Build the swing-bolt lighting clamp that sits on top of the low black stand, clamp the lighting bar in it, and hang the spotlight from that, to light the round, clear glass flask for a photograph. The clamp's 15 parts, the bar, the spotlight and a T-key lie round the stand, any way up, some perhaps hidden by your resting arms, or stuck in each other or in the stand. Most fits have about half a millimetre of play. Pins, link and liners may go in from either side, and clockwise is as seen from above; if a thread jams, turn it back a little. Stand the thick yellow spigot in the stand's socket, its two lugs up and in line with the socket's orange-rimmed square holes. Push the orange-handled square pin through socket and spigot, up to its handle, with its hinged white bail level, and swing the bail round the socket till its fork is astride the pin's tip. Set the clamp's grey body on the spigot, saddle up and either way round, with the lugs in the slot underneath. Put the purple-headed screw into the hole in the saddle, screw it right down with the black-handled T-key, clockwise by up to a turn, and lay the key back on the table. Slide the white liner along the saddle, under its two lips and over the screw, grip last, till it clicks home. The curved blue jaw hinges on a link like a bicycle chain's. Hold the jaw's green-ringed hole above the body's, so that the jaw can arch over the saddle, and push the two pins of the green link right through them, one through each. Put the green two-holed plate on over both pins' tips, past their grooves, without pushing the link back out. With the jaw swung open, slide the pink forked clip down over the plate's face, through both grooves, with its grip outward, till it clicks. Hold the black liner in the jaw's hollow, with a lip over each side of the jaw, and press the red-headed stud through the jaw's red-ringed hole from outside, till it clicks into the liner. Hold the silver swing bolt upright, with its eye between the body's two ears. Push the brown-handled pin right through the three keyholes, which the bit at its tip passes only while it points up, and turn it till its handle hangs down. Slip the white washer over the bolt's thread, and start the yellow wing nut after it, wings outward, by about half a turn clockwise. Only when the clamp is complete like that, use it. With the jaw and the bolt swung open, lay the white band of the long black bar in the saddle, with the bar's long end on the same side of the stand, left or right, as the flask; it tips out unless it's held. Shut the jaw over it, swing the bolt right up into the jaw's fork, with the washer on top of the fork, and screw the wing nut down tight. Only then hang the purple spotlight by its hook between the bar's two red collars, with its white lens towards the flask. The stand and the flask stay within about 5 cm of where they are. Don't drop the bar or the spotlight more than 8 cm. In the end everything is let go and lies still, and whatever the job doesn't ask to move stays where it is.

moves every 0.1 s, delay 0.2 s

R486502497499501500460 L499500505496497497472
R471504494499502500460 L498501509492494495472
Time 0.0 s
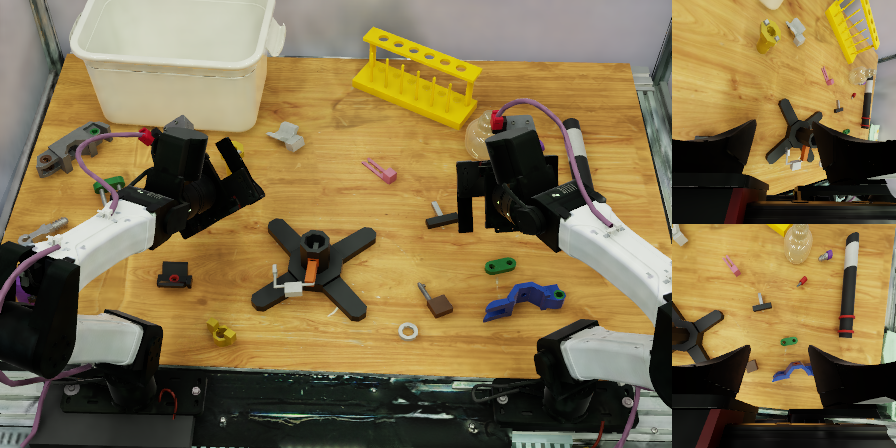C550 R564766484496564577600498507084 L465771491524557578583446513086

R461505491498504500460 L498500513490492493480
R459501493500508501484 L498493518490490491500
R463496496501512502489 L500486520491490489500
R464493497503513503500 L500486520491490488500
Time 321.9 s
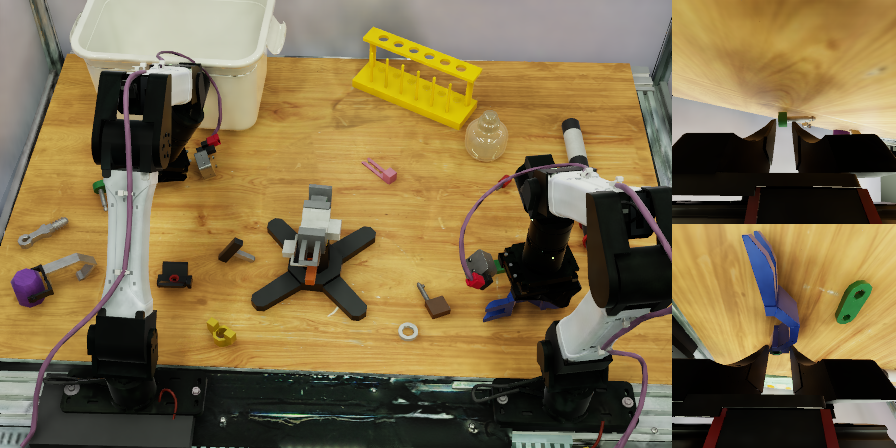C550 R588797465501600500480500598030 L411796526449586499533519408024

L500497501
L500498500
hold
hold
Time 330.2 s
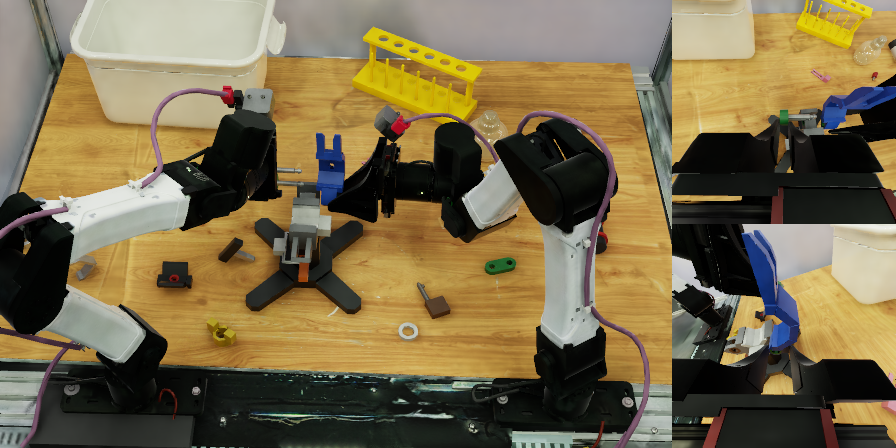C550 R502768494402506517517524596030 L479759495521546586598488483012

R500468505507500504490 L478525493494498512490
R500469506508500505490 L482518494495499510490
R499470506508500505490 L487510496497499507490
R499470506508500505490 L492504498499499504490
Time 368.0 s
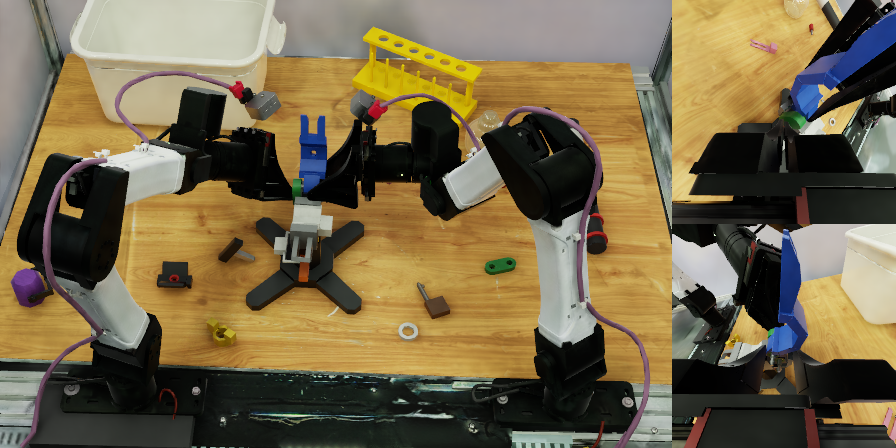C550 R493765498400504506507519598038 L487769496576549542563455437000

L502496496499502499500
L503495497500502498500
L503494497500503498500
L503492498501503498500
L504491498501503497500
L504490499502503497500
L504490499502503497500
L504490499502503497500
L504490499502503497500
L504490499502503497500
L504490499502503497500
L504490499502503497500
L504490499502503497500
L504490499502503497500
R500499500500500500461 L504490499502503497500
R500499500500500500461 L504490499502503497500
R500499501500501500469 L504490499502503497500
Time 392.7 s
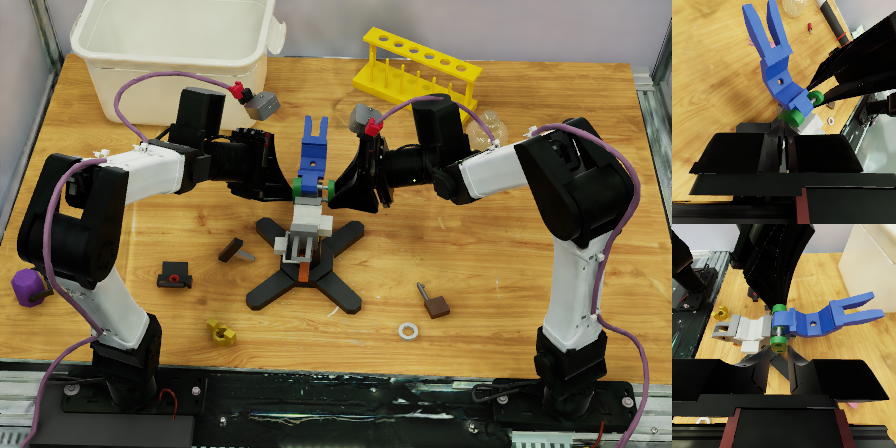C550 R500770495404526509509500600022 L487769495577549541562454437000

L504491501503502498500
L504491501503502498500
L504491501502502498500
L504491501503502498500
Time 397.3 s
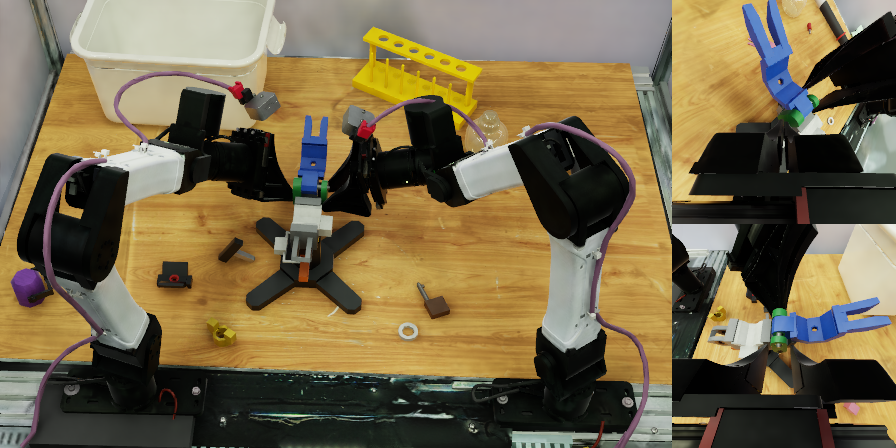C550 R498771495404527509509499600032 L487769495577549541562454437000

R509490500 L504491501503502498500
R507489500 L504491501503502498500
R505488499 L504491501502502498500
R503487498501499502500 L504491501502502498500
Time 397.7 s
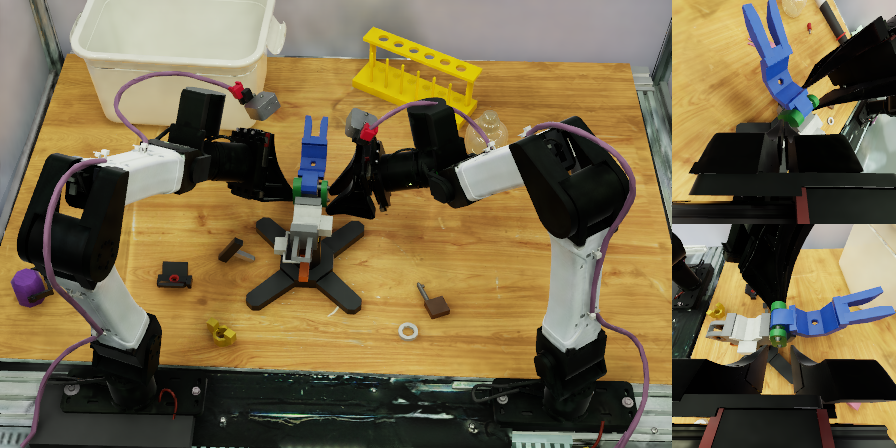C550 R500772495405528510510500599032 L487769495577549541562454437000

R502487498502499502500 L504491501503502498500
R502486499502499503500 L504491501503502498500
R502488499502499502500 L504491501503502498500
R502493499 L504491501502502498500
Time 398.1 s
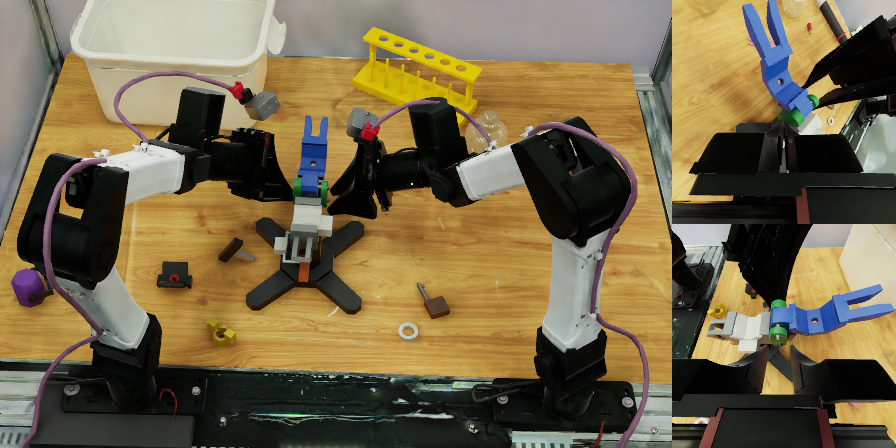C550 R501770495404527510510499600032 L487769495577549541562454437000

L504491501502502498500
L504491501502502498500
R500502500 L504491501503502498500
L504491501503502498500
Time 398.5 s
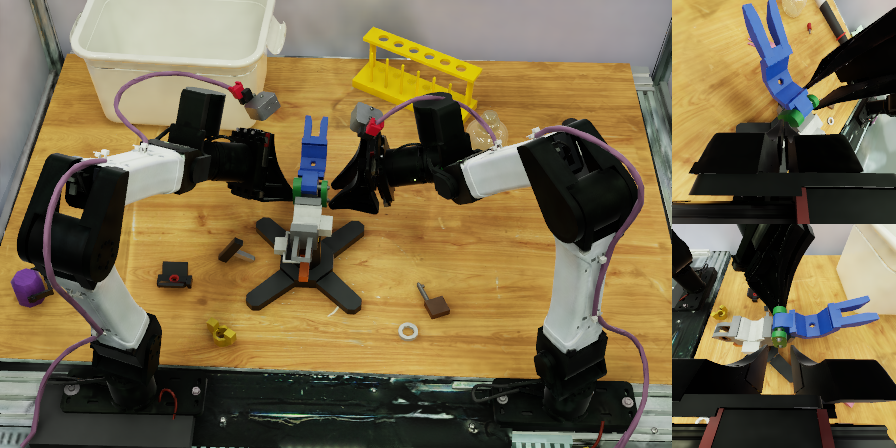C550 R501768495404526509509498600032 L487769495577549541562454437000

L504491501502502498500
L504491501502502498500
L504491501503502498500
R500501501500500500481 L504491501503502498500
R500501501500500500481 L504491501503502498500
R500501500500500500486 L504491501503502498500
L504491501503502498500
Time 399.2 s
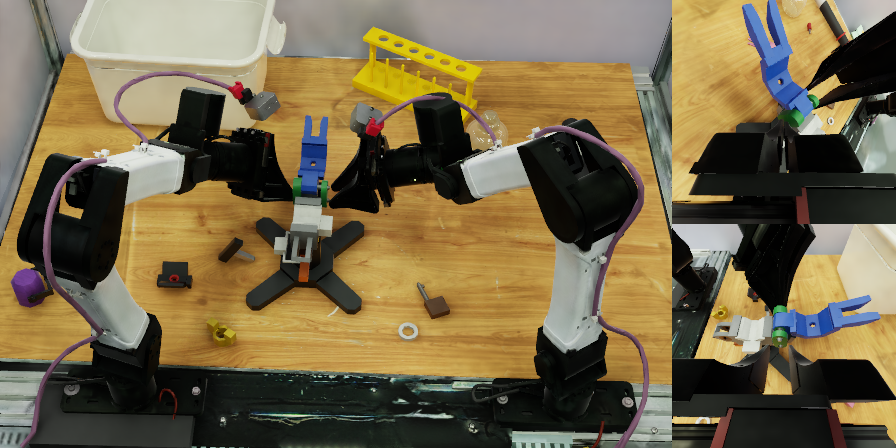C550 R501768495404526509509498600013 L487769495577549541562454437000

L504491501502502498500
L504491501503502498500
L504491501503502498500
L504491501502502498500
L504491501502502498500
L504491501503502498500
L504491501503502498500
L504491501503502498500
L504491501503502498500
L504491501502502498500
L504491501502502498500
L504491501503502498500
L504491501503502498500
R497500502 L504491501502502498500
R494501502 L504491501502502498500
R492501502501499500500 L504491501503502498500
R490500503 L504491501503502498500
R489498504 L504491501503502498500
R488495505 L504491501502502498500
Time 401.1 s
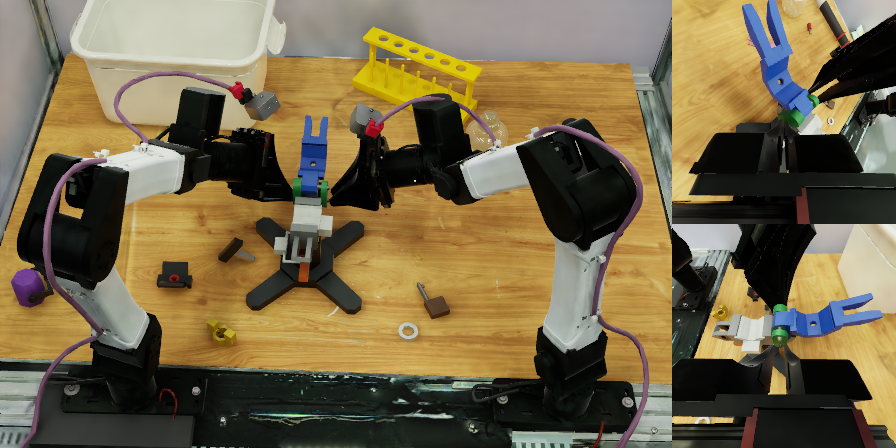C550 R501770495404527509509499600013 L487769495577549541562454437000

R488493505 L504491501502502498500
R490493505 L504491501503502498500
R492493506 L504491501502502498500
R492494506 L504491501503502498500
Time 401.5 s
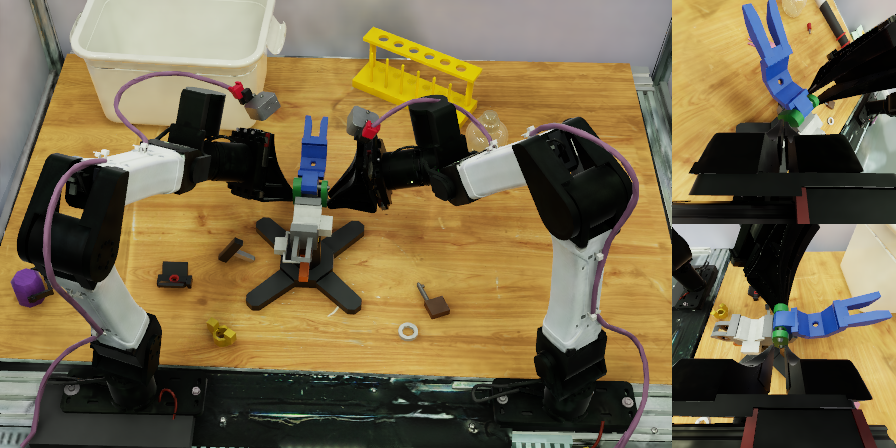C550 R500770494404527508508499600013 L487769495577549541562454437000

R492494506 L504491501503502498500
R492494506 L504491501503502498500
R493494505 L504491501503502498500
R496496504 L504491501502502498500
R499498502 L504491501503502498500
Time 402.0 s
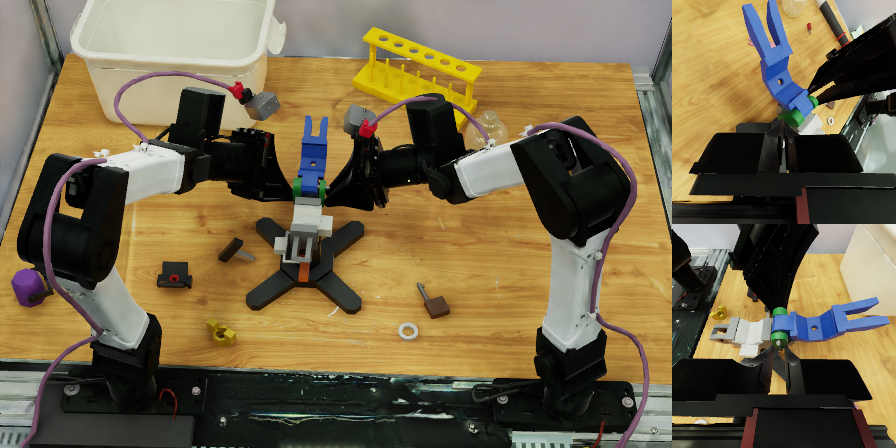C550 R498769495404526508508498600013 L487769495577549541562454437000

R499498501 L504491501503502498500
R499498501 L504491501503502498500
L504491501503502498500
L504491501503502498500
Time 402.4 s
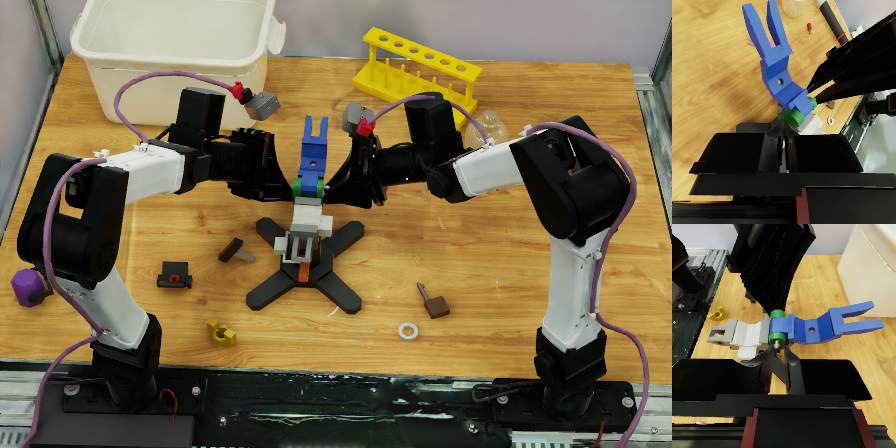C550 R498769496404527509509497600012 L487769495577549541562454437000

L504491501503502498500
L504491501503502498500
L504491501503502498500
R510499499500500501527 L504491501503502498500
R521499499500500501527 L504491501503502498500
R530503506499505498520 L504491501503502498500
R538508511496510494500 L504491501503502498500
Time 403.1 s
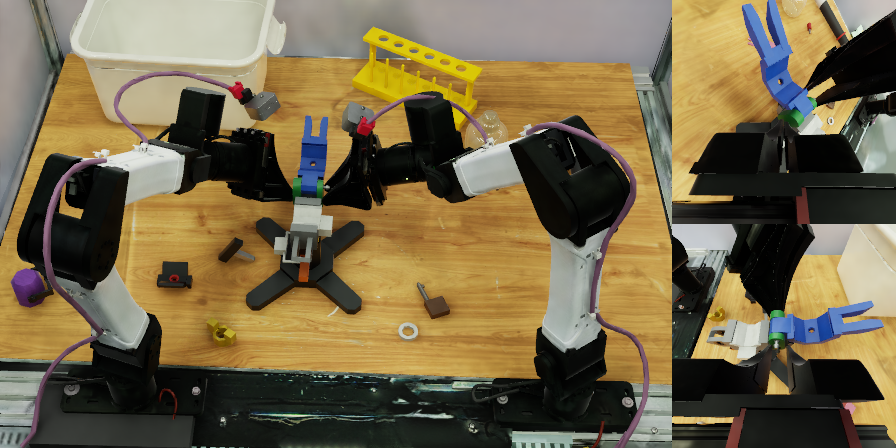C550 R499769497404526510509497600039 L487769495577549541562454437000

R538513516494514490500 L504491501503502498500
R535518519491518487500 L504491501503502498500
R532522522490520485500 L504491501503502498500
R532520527490522484500 L504491501503502498500
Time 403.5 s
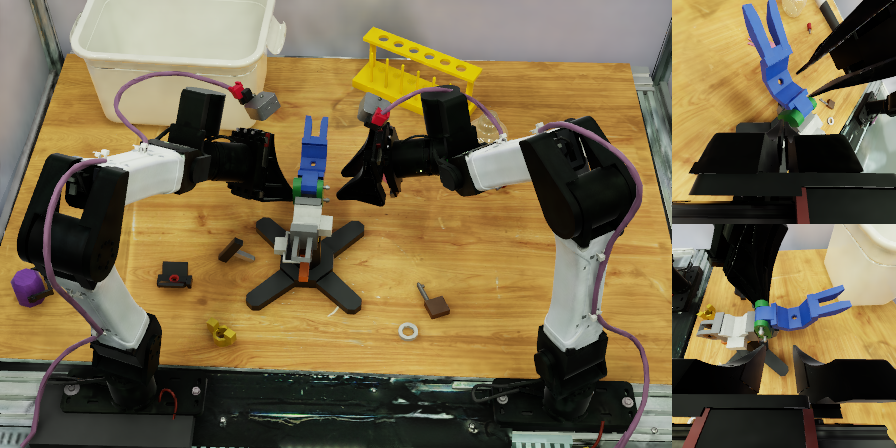C550 R507771503408532521522500598039 L487769495577549541562454437000

R533521530490523484500 L504491501503502498500
R535525530488524484500 L504491501503502498500
R536530529486524484500 L504491501503502498500
R537534527485525483500 L504491501503502498500
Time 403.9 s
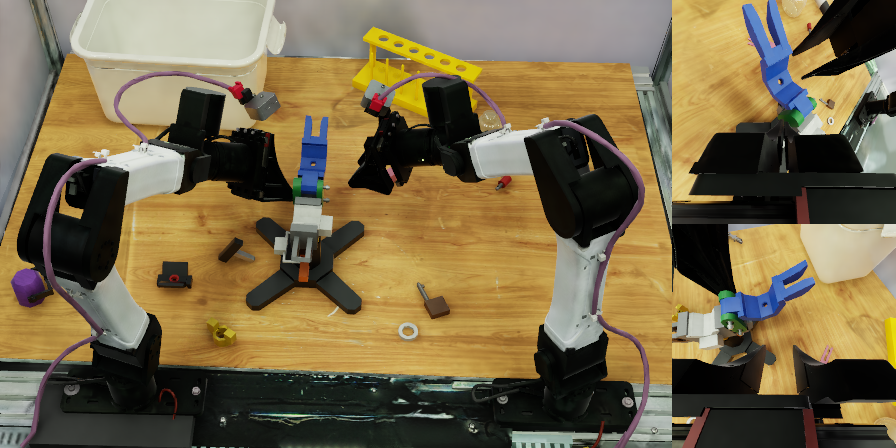C550 R512772514418543537540499592039 L487769495577549541562454437000

R537533525485524484500 L504491501503502498500
R536531524485524484500 L504491501503502498500
R535528522486523485500 L504491501503502498500
R534527519487521486500 L504491501503502498500
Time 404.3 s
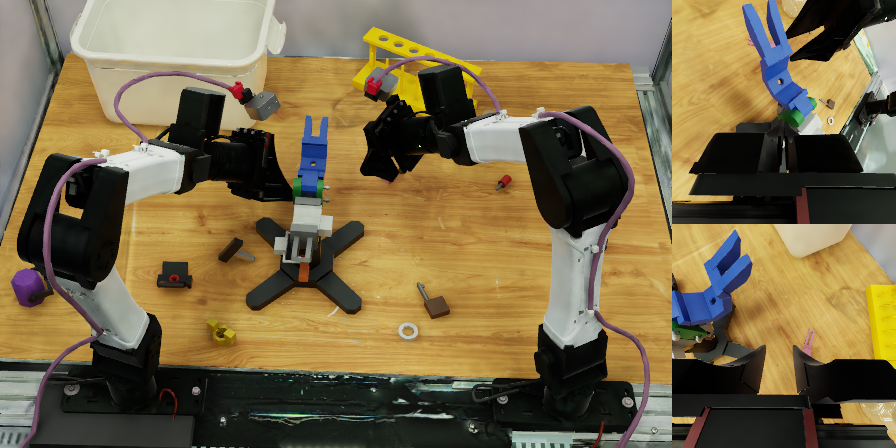C550 R518777522431555547556500583039 L487769495577549541562454437000

R529523509489516489500 L504491501503502498500
R528522506490514491500 L504491501502502498500
R526520504490513492500 L504491501503502498500
R524518506491512492500 L504491501503502498500
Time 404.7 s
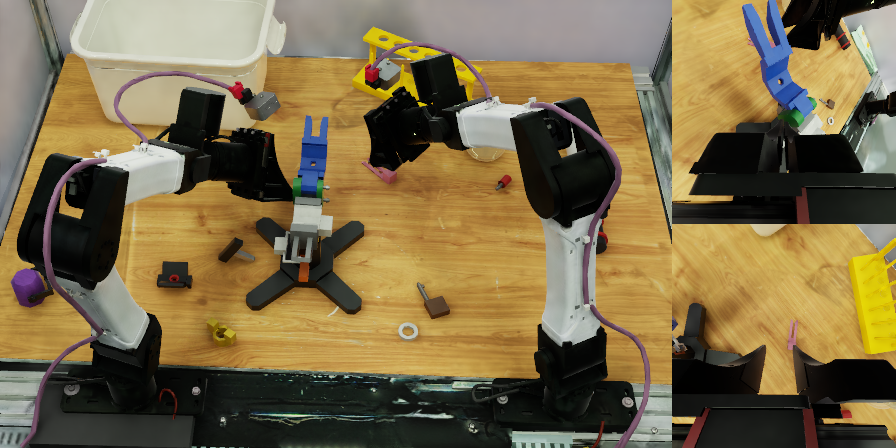C550 R522780529444564553568499573039 L487769495577549541562454437000

R521516503492509494500 L504491501503502498500
R518517499493506495500 L504491501503502498500
R515518496494504496500 L504491501503502498500
R512519497494504497500 L504491501503502498500
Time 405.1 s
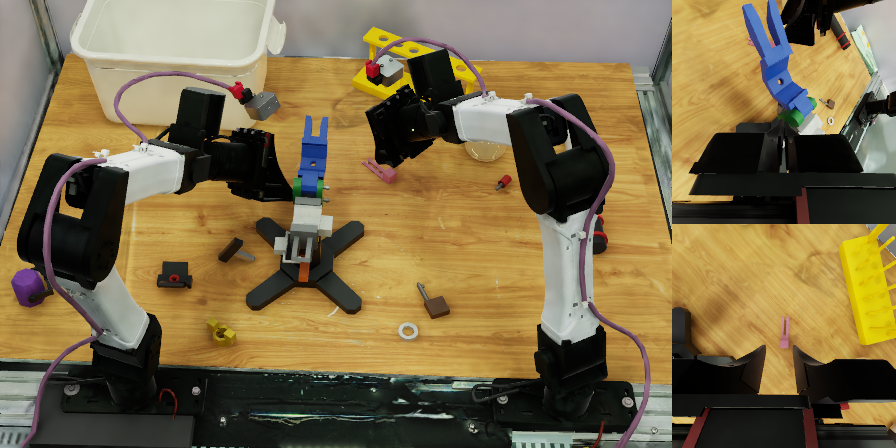C550 R525782532450567555573498568039 L487769495577549541562454437000

R510520497495503497500 L504491501503502498500
R509519498496503498500 L504491501503502498500
R508515498497502498500 L504491501503502498500
R508510498497502499500 L504491501503502498500
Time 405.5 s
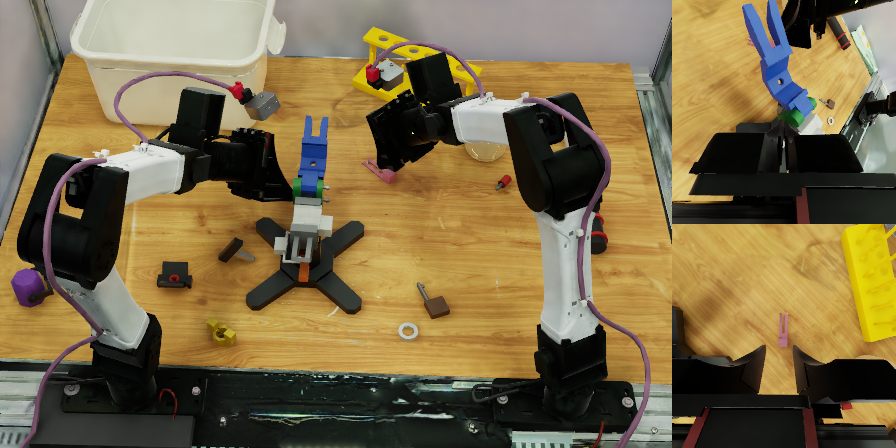C550 R526786531452570553574499567039 L487769495577549541562454437000

R508508498498502499500 L504491501503502498500
R508507498498502499500 L504491501503502498500
R508507498498502499500 L504491501503502498500
R508507498498502499500 L504491501503502498500
R507507498 L504491501503502498500
R507507498 L504491501503502498500
R507507497 L504491501503502498500
R505507496 L504491501503502498500
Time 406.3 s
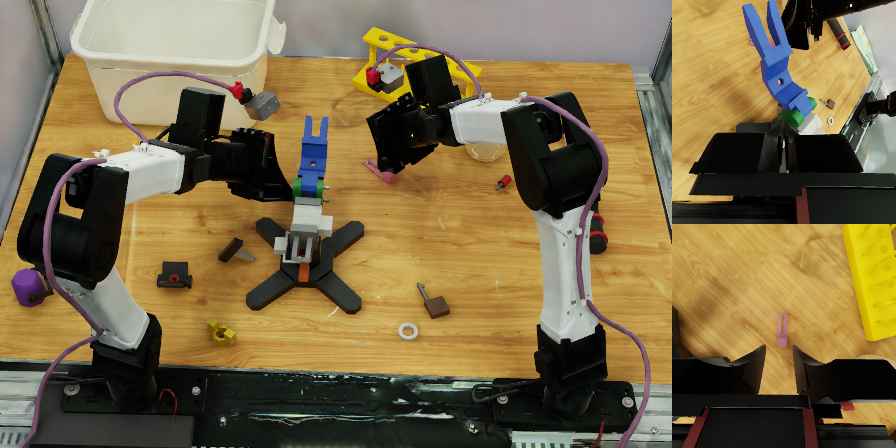C550 R526787532453570554575499566039 L487769495577549541562454437000

R503506496 L504491501503502498500
R500502498 L504491501502502498500
L504491501503502498500
L504491501503502498500
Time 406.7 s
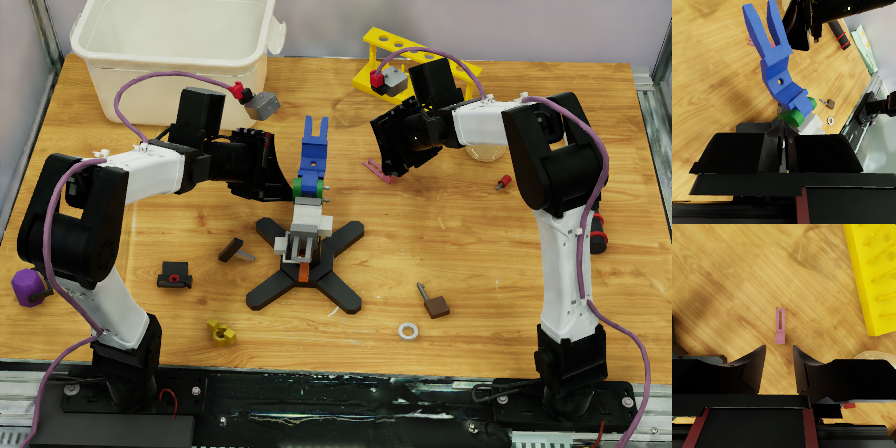C550 R528789531454571553575499566039 L487769495577549541562454437000

R497508503 L504491501503502498500
R495515505 L504491501503502498500
R494519507 L504491501503502498500
R494517507500499501500 L504491501503502498500
R493510507 L504491501503502498500
R493504508 L504491501503502498500
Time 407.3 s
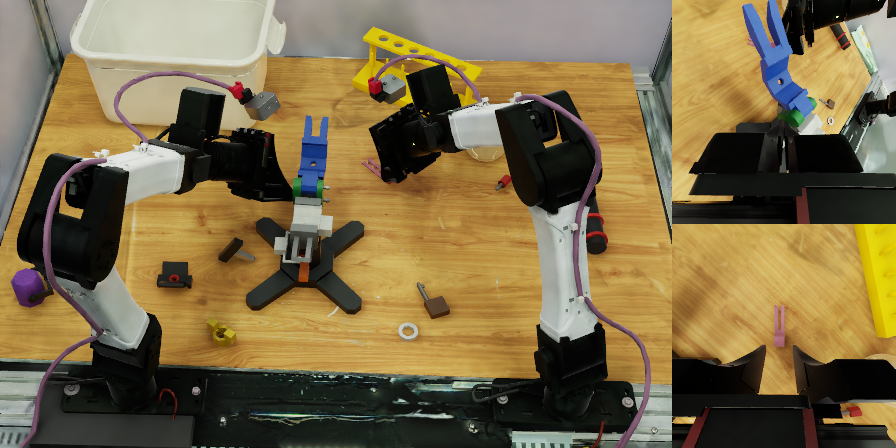C550 R528795532455573551576500566039 L487769495577549541562454437000

R492501508502499502500 L504491501503502498500
R492501507 L504491501503502498500
R492502507 L504491501503502498500
R491500508503499502500 L504491501503502498500
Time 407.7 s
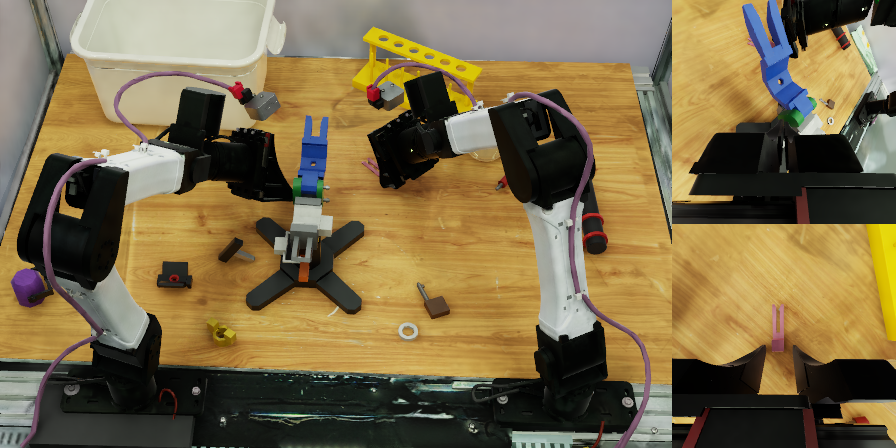C550 R527799532455573551576500565039 L487769495577549541562454437000

R491498508503499502500 L504491501503502498500
R492498505 L504491501503502498500
R494498504 L504491501503502498500
R494499502 L504491501503502498500
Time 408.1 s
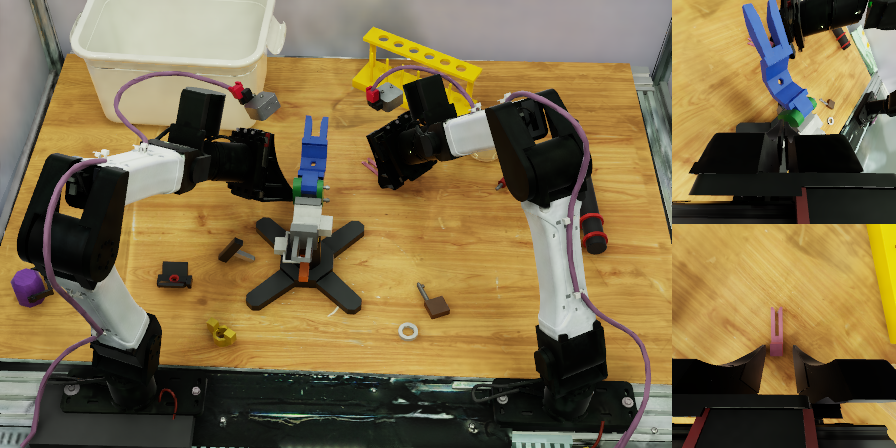C550 R527800534455572553576500565039 L487769495577549541562454437000

R495499502 L504491501503502498500
R494498502 L504491501503502498500
R496499502 L504491501503502498500
R497499501 L504491501503502498500
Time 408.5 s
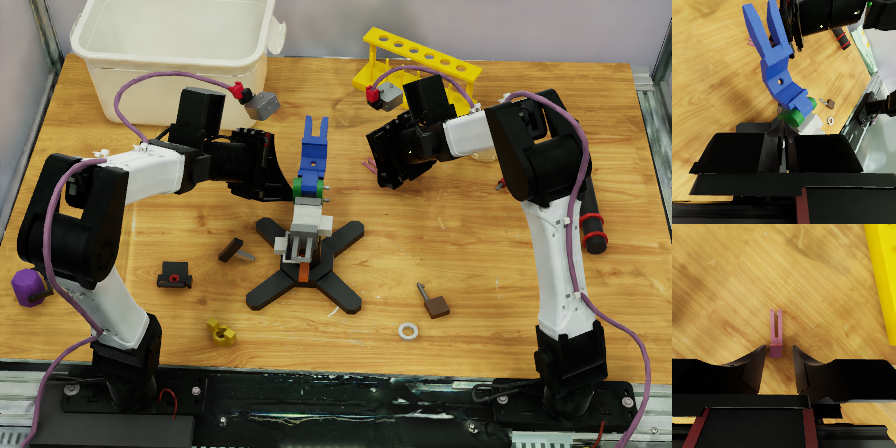C550 R526800535454571553576500565039 L487769495577549541562454437000

R498499499 L504491501503502498500
R499499499 L504491501503502498500
R499499499 L504491501503502498500
R499499499 L504491501503502498500
R499499499 L504491501503502498500
R499499499 L504491501503502498500
R499499499 L504491501503502498500
R499499499 L504491501503502498500
L504491501503502498500
L504491501502502498500
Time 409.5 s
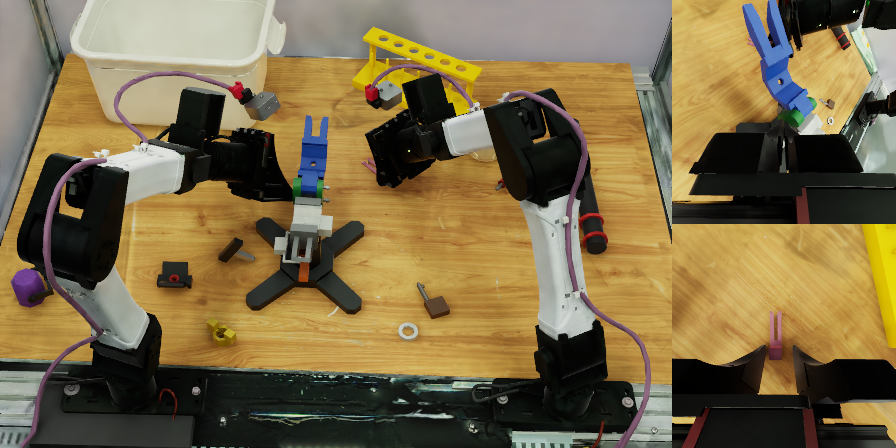C550 R526800535454571553576500565039 L487769495577549541562454437000

L504491501503502498500
R499499500500500500460 L504491501503502498500
R499499500500500500460 L504491501503502498500
R499499500500500500474 L504491501503502498500
R500499500500500500483 L504491501503502498500
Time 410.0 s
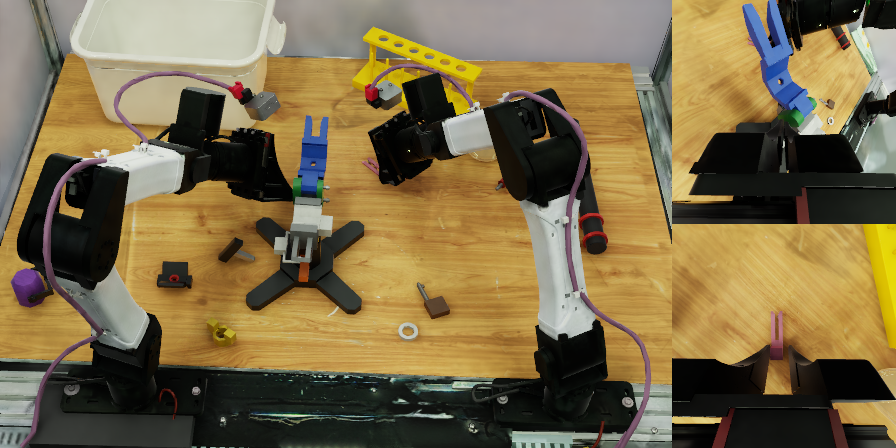C550 R526799535454571553576500565017 L487769495577549541562454437000

R500499500500500500483 L504491501503502498500
R500499500500500500483 L504491501503502498500
L504491501503502498500
L504491501503502498500
L504491501503502498500
L504491501503502498500
L504491501503502498500
L504491501503502498500
L504491501503502498500
L504491501503502498500
R501480499500502500490 L504491501503502498500
R503460497500503500490 L504491501503502498500
R510462492500511500490 L504491501503502498500
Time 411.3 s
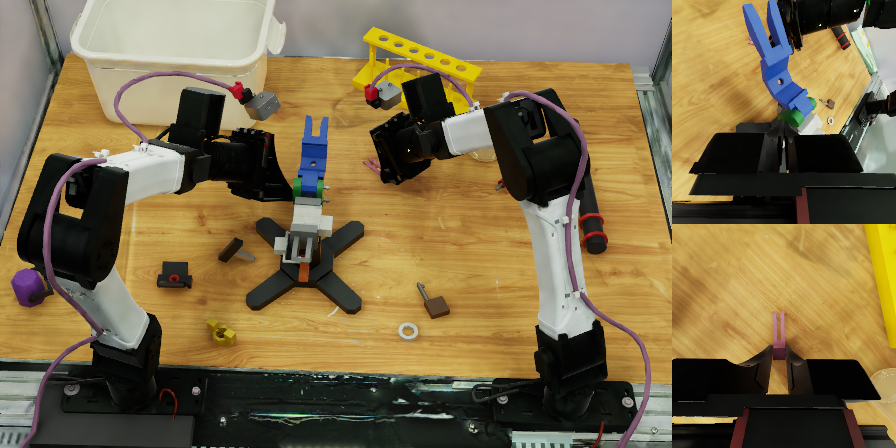C550 R526799534454572552576501565017 L487769495577549541562454437000

R516465488502519500490 L504491501503502498500
R522476486503525500490 L504491501503502498500
R527493481501529499490 L504491501503502498500
R529501483501531499490 L504491501503502498500
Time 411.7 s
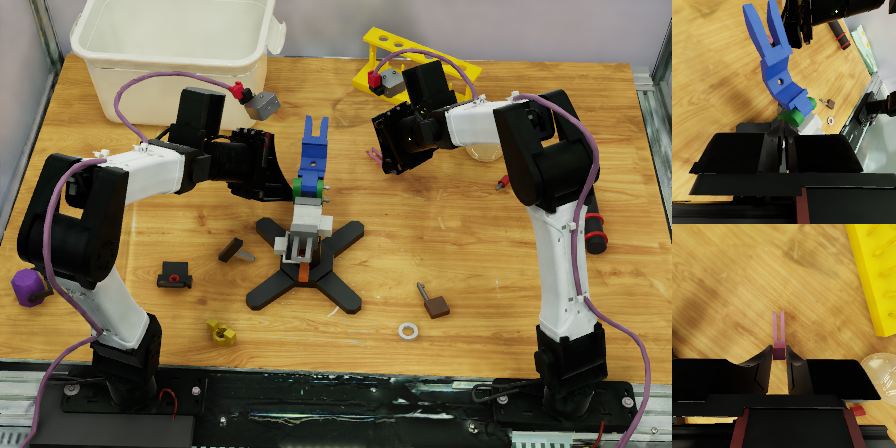C550 R528791530461573556584502555017 L487769495577549541562454437000

R530498487503532499490 L504491501503502498500
R529493490505533500490 L504491501503502498500
R529488491507533500490 L504491501503502498500
R529488491507533500490 L504491501503502498500
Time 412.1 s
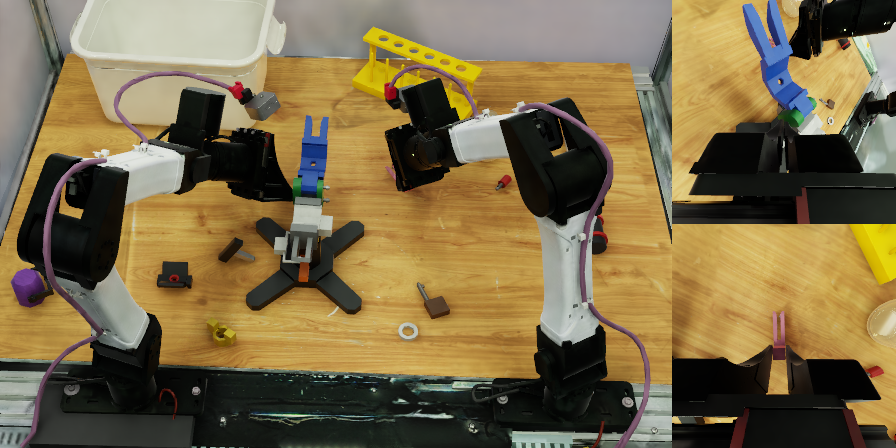C550 R534794523476576560594502535017 L487769495577549541562454437000

R530490490506533500490 L504491501503502498500
R532493488505533499490 L504491501503502498500
R534495485504534499490 L504491501503502498500
R535497481503534498490 L504491501503502498500
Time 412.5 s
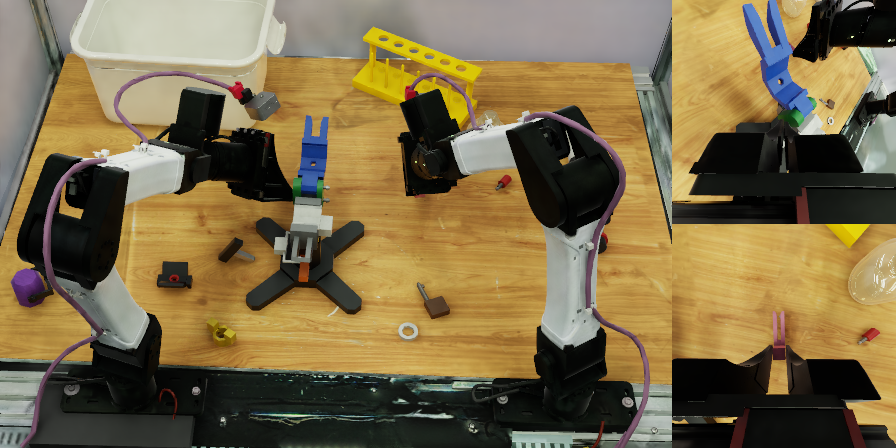C550 R540792520493574566600502508017 L487769495577549541562454437000

R536498479502534497490 L504491501503502498500
R537499478502534496490 L504491501503502498500
R538500477501534496490 L504491501503502498500
R540501475501534496490 L504491501503502498500
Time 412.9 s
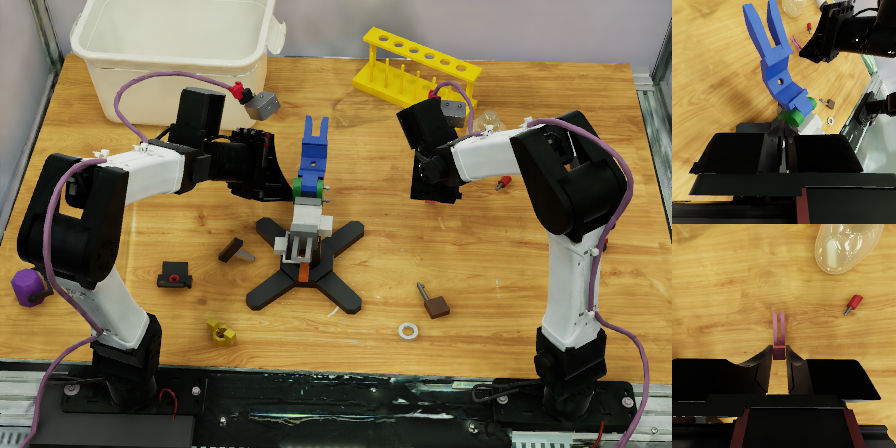C550 R546792516511574566598503481017 L487769495577549541562454437000

R540500474501534495490 L504491501503502498500
R540499473501534495490 L504491501503502498500
R540498472501533494490 L504491501503502498500
R540497474501533494490 L504491501503502498500
